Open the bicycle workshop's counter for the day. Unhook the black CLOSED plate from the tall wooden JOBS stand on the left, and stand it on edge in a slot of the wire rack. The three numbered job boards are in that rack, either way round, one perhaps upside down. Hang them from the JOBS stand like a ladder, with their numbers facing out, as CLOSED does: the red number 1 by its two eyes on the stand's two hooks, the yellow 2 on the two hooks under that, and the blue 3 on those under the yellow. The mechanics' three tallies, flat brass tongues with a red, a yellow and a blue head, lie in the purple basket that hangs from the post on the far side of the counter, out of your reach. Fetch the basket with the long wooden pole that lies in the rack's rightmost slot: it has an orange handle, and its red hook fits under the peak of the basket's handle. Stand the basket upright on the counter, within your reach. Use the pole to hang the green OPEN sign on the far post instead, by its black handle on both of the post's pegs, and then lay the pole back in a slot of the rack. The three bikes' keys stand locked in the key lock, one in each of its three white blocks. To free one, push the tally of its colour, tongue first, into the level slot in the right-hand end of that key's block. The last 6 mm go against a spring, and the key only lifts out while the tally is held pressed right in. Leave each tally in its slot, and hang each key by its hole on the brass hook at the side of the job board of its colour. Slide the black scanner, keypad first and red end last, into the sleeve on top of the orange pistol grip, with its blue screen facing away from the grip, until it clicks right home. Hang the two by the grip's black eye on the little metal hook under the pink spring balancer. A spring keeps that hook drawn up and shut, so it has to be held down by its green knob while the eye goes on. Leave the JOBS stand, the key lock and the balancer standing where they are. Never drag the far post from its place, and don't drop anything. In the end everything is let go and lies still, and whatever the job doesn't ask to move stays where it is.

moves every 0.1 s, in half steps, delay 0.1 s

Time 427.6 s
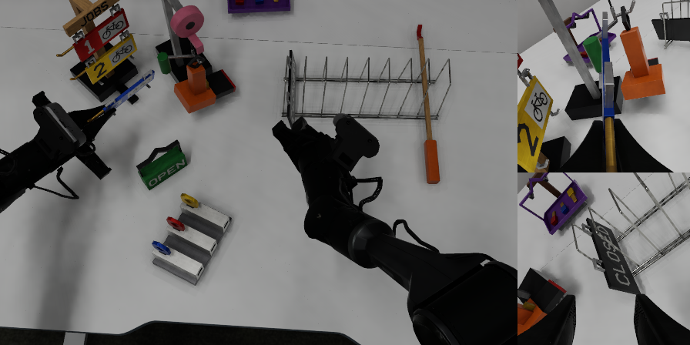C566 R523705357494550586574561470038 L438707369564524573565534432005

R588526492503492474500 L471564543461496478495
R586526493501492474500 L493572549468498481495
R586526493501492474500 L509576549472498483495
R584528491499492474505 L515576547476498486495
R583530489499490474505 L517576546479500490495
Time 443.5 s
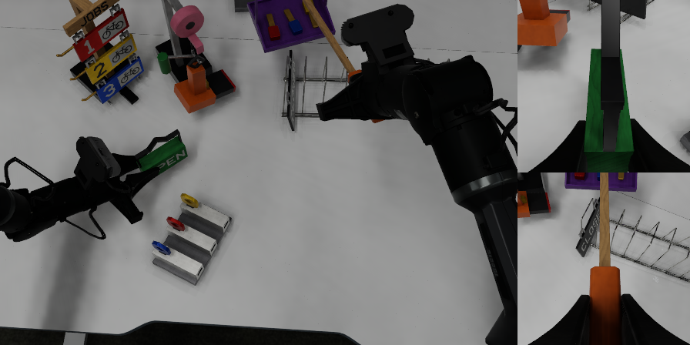C566 R535660346485582555595496532020 L455726351574541554559500419024

R537492434502492500490
R535496432502492500490
R533498432502490500490
R529500430502490500490
R525502431502490500490
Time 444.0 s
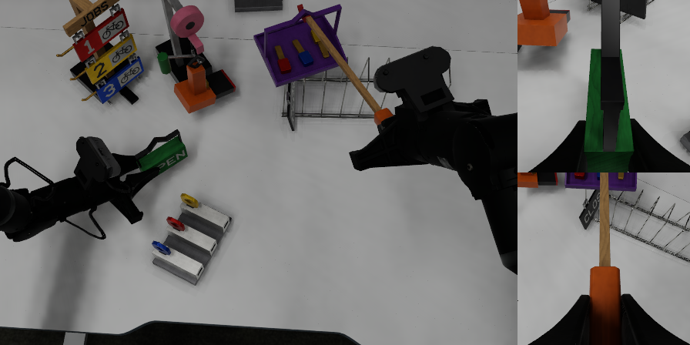C566 R542658331482583553592496538020 L455726351574541554559500419024

R518504428502490500490
R514506426504490500490
R510510426504490502490
R506516429504490502490
R511528434502492502490
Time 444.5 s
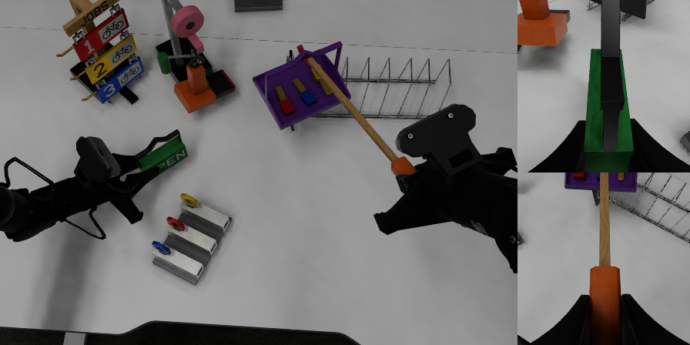C566 R546659314478582552589495546020 L455726351574541554559500419024

R516538440500494500490
R527550453498496500490
R532558464
R540562476498498500490
R542564481498498500490
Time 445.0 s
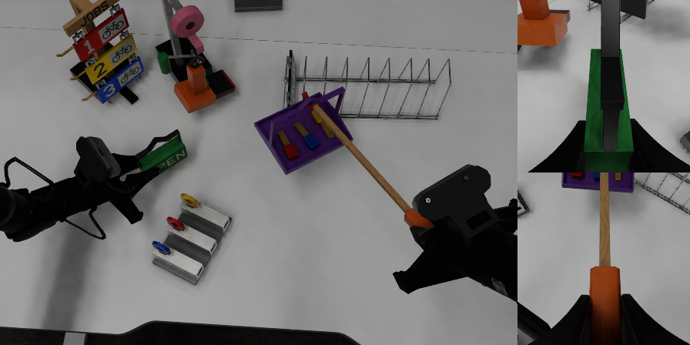C566 R551668301477584550587495549020 L455726351574541554559500419024

R543562489498498502490
R543562491498500502490
R528542497
R524538499500500504490
R526536501
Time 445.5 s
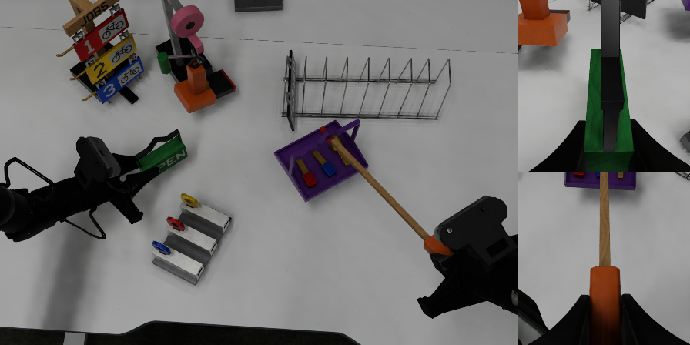C566 R559680297476585546586496551020 L455726351574541554559500419024

R526540499501500506490
R518530502499500506490
R515526504499500508490
R515524504499502508490
R514526502499500508490
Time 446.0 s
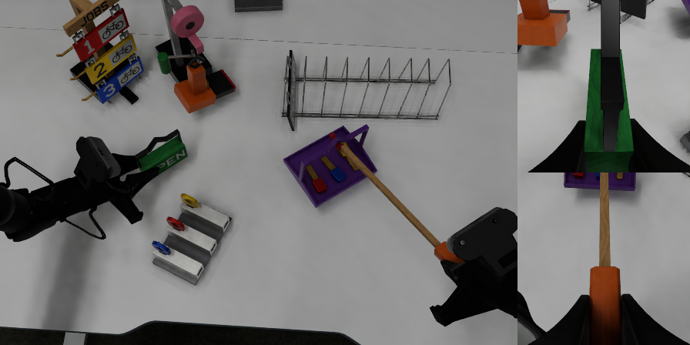C566 R564684296476585548585495552020 L455726351574541554559500419024

R512524503497500508490
R510522503497500510490
R508522503497500510490
R506522501497500510490
R502520500497500510490
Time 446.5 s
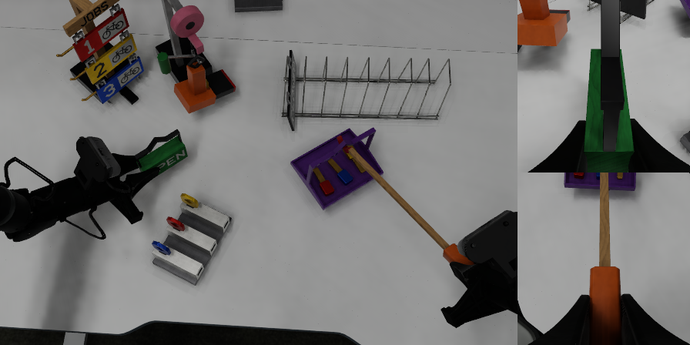C566 R567687296476584548585495553020 L455726351574541554559500419024

R498516500497502510490
R494514501497502510490
R494512501497502510490
R494510503497502510490
R492510501497502510490
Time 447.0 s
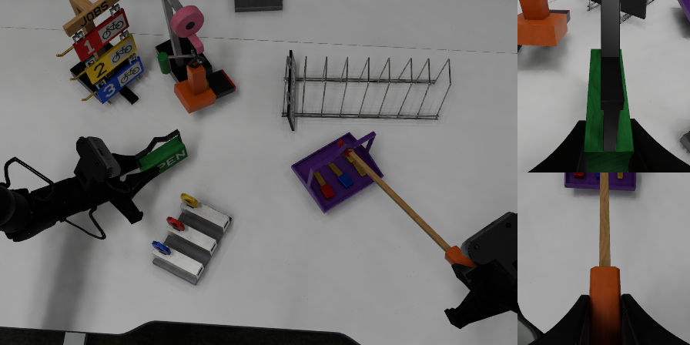C566 R568688296474585547585496553020 L455726351574541554559500419024

R492510501497502510490
R494508501499502508490
R496504500
R496502500
hold
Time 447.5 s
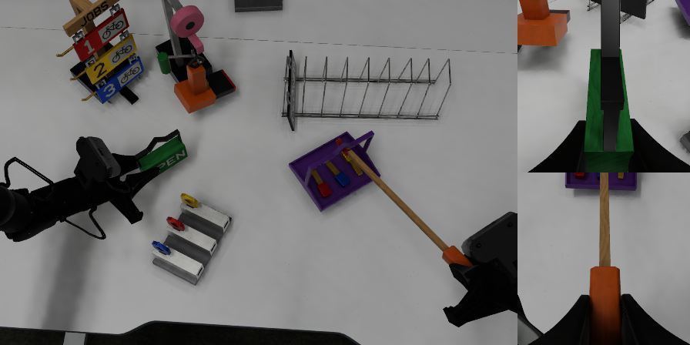C566 R568690296472584547585500552020 L455726351574541554559500419024

hold
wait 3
R500518500 L518486518500498502490
R500536500502500502490 L536472534
R502540500 L551462547502494504490
R504534504 L556458554502492504490
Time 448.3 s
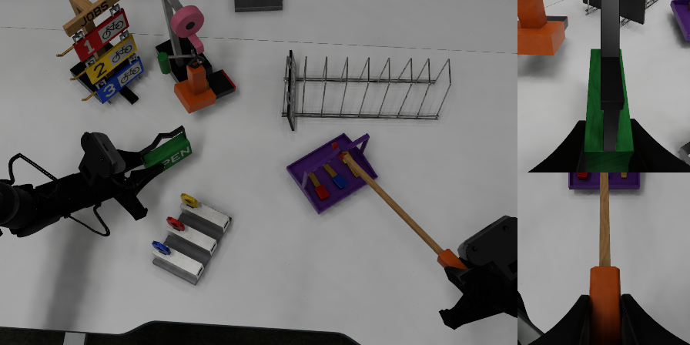C566 R567693296470583546585502553020 L458723353574541554559500419024

R506526503 L558460552502488504490
R506524503 L562462548500488504490
R504536504 L565464545500488502490
R504550502 L567464543500488500490
R506546499 L567464545500488498490
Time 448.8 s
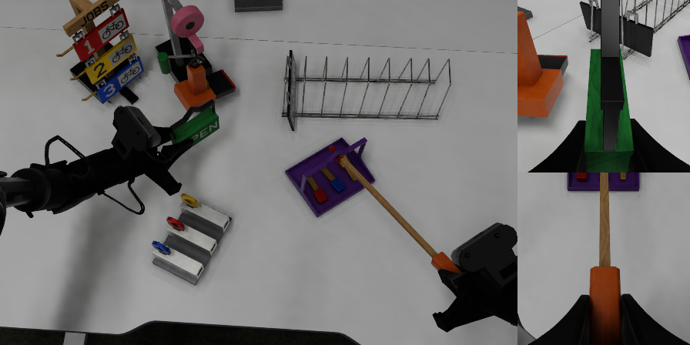C566 R567699297470582548585501552020 L471716360570542557562502422024

R506536497 L567466545500488496490
R517520474 L567466547500488496490
R527510453 L567470547498490496490
R532504440496496498490 L567476547496490496490
R525500437496492498490 L567478547496492496490
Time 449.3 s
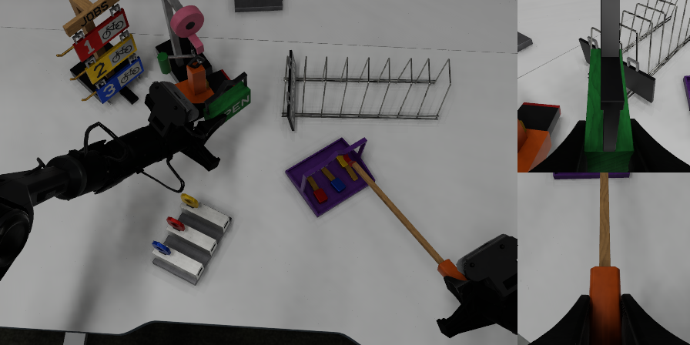C566 R571704294472582550587500549020 L485709368568540561566502425024

R531494452494490497490 L544488533496492498490
R541486471491490495490 L522496520498494500490
R556480498491492493490 L507502511
R566478513489492493490 L503504510
R569480525489494495490 L503502510
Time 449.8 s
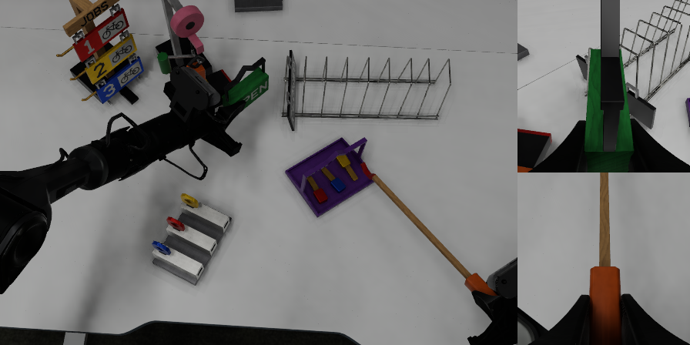C566 R580701290473583548586498551020 L492708372567540563568500427024

R568480531489494495490 L505498508
R562484537491494495490 L505498506
R559486542493492495490 L502498504
R552490549495492494490
R548490555497490494490
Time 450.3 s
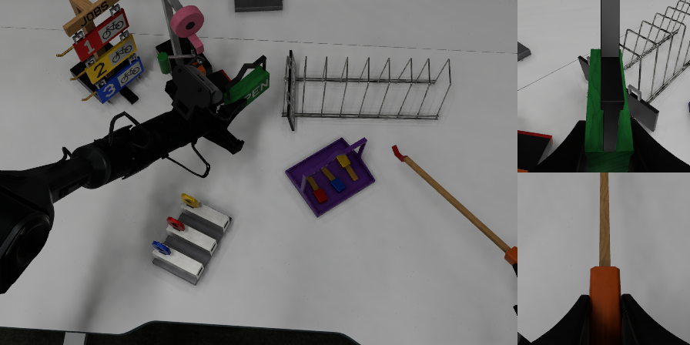C566 R594697299474585545585498553020 L492708373566541563569500428024

R527488559499488494490
R510484559501486494490
R484480560506484495490
R467478562508484495490
R452480560510484499490
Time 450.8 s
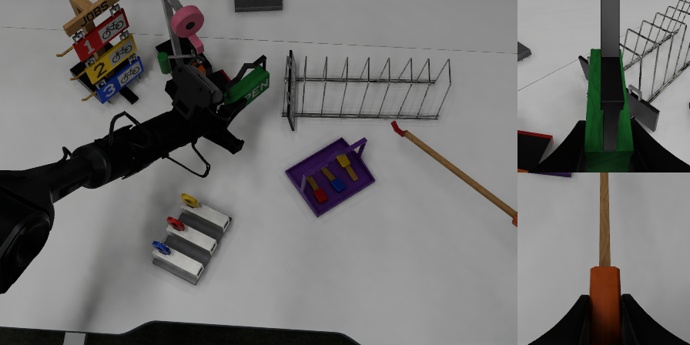C566 R596694312471585545579495560020 L492708373566541563569500428024

R446482558510484501490
R439488547511488505490
R431490536509490507490
R424494524509494509490
R417498513507494509490
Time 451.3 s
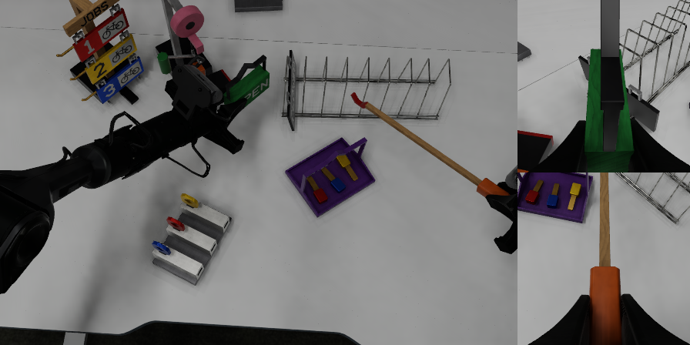C566 R583691323463579548574493567020 L492708373566541563569500428024

R414498505507496509490
R416496503507496509490
R415496497507496511490
R417494493507496511490
R445496492505498508490
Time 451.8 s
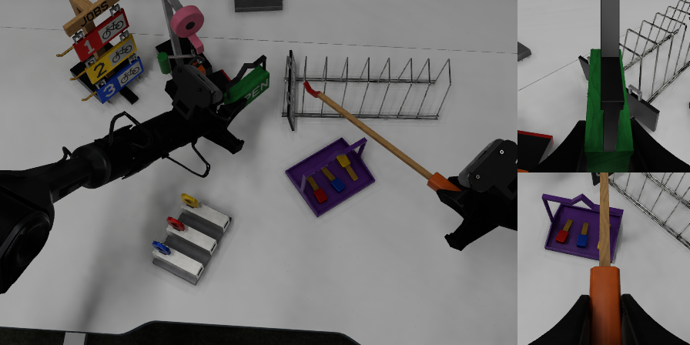C566 R566691324454573551572497569020 L492708373566541563569500428024

R451498491503498506490
R453500491503500506490
R449500490
R465500490502498502490
R473504491502500500490
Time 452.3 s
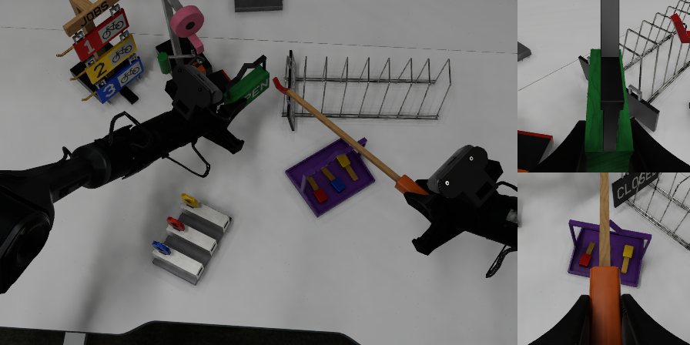C566 R555691323450569552572500570020 L492708373566541563569500428024

R477508492
R477510492502500500490
R479510492
R483508492
R483508492
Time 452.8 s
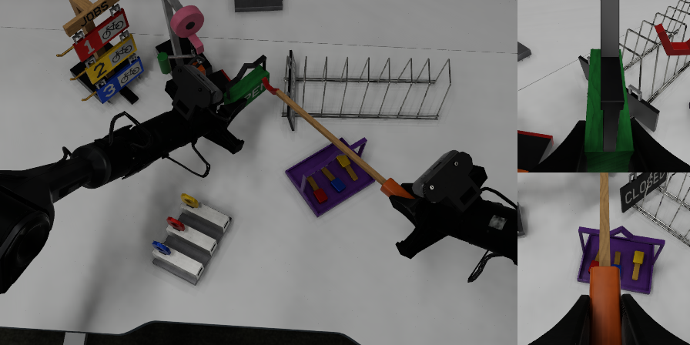C566 R550692323449567553573502568020 L492708373566541563569500428024

R483506492502498498490
R483506492
R489504493
R495502494504496496490
R497500494504496496490
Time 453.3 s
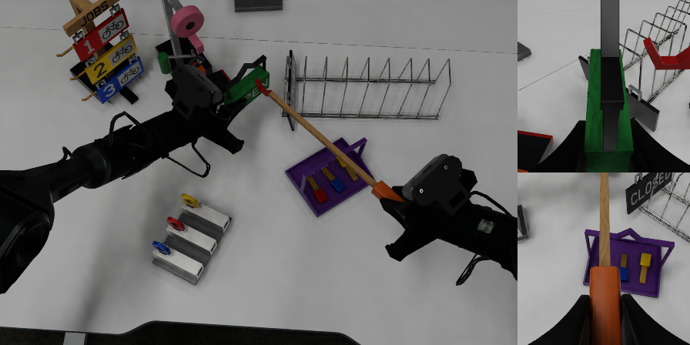C566 R547694322448567553573502568020 L492708373566541563569500428024

R497500494502496496490
R499500494
R499500494
R499500494
R499502494
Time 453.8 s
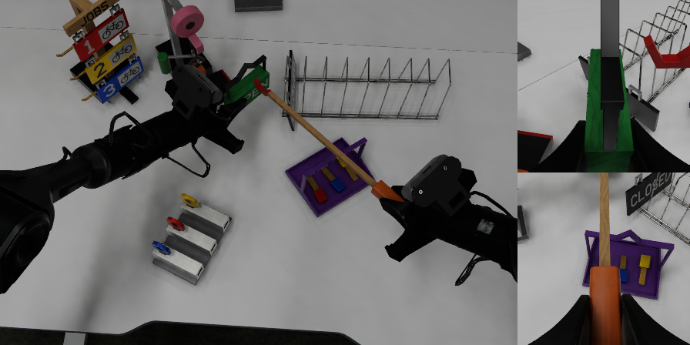C566 R547693322448567554573501568020 L492708373566541563569500428024

R500502496
hold
hold
hold
hold
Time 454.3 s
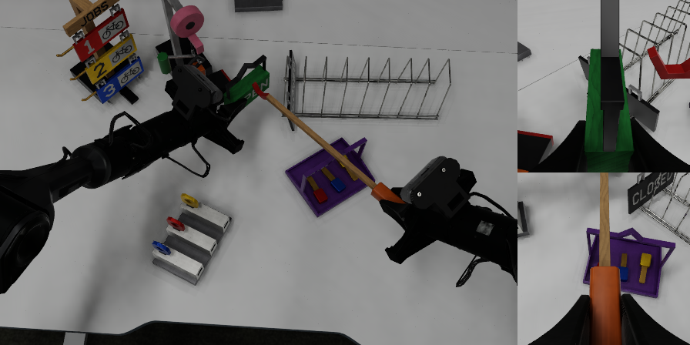C566 R547694322449567553572500569020 L492708373566541563569500428024

R489500513
R477500525
R470498535
R473498543
R484496538500506502490
R489496531500506502490
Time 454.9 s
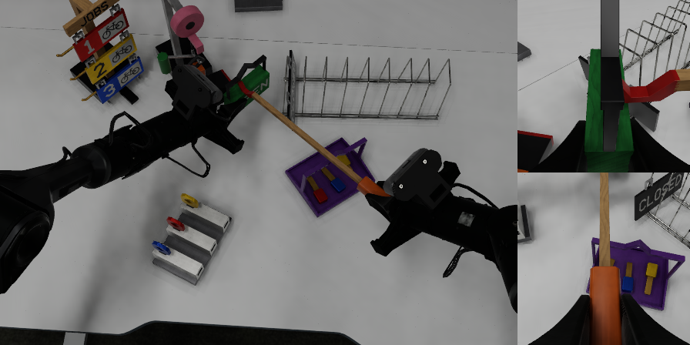C566 R542694325448568552571500571020 L492708373566541563569500428024

R493496525
R496484519
R500472516
R504464514
R503458508
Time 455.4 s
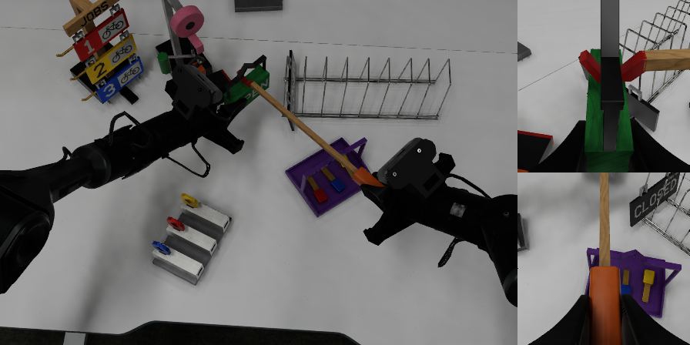C566 R541693328450568553573500569020 L492708373566541563569500428024

R500466504
R498478504
R500488504
R501490506
R501490506
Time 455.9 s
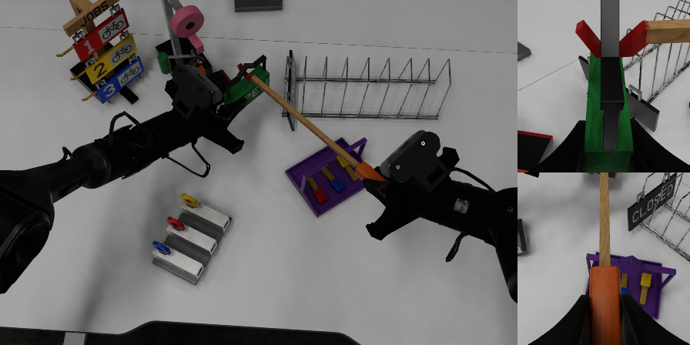C566 R541689328450568553573501569020 L492708373566541563569500428024

R501490506
R500492504
R500494502
hold
hold
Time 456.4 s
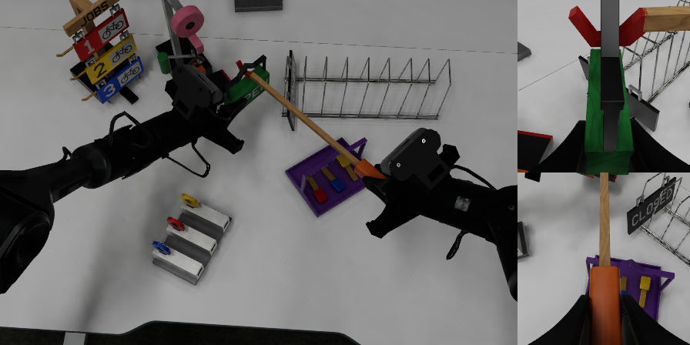C566 R541688329449568553573500569020 L492708373566541563569500428024

hold
hold
L500500500500500500531
L500500500500500500531
L500500500500500500526
L500502500500500500507
